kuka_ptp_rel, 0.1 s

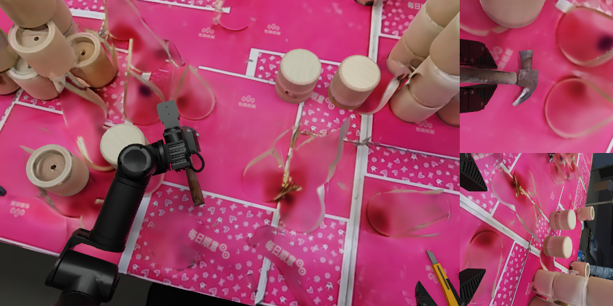R joints 43 -7 -61 -140 -14 39 69, 267 -440 234, 75 33 -58, 39 -92 -2, 108. L joints -27 13 -14 -82 94 54 87, 519 183 52, 23 12 -97, 41 -91 -1, 25. Camera 214 5 1021, 31 5 -95, 14 -99 0

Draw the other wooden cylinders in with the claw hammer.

L: PTP_REL {A1 -5.53, A2 5.08, A3 -10.83, A4 2.73, A5 10.61, A6 -8.39, A7 0.09}
L: GRIP(0.0)
